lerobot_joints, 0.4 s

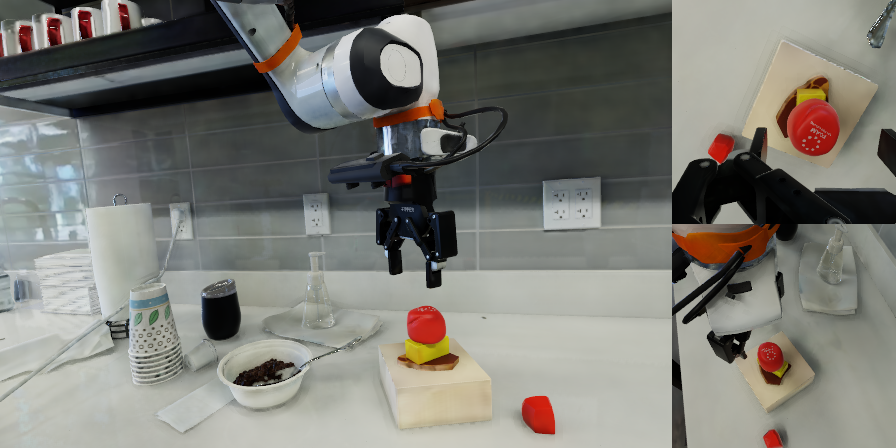R joints -10 -3 -11 -135 0 133 15, 464 -180 193, 1 0 -100, 59 81 1, 77. Camera -17 -312 333, 88 46 -11, 46 -89 -7
{"j1.pos": -10.5, "j2.pos": -2.7, "j3.pos": -10.8, "j4.pos": -134.7, "j5.pos": -0.2, "j6.pos": 132.6, "j7.pos": 14.7, "grip.pos": 93}

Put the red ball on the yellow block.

{"j1.pos": -10.4, "j2.pos": -3.5, "j3.pos": -10.7, "j4.pos": -135.1, "j5.pos": -0.7, "j6.pos": 131.8, "j7.pos": 15.4, "grip.pos": 93}
